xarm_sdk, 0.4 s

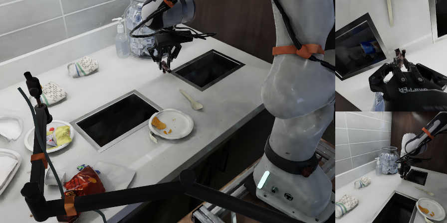R 616 -92 49, 0 0 -100, 36 93 0, 32. Camera -218 600 726, 58 -49 -65, -64 -77 1
arm.set_servo_cartesian([615.8, -91.7, 48.6, -179.8, -0.2, 158.8])
arm.set_gripper_position(308)

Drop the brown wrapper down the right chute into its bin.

arm.set_servo_cartesian([547.7, -199.4, 30.5, -180.3, -0.2, 159.3])
arm.set_gripper_position(0)
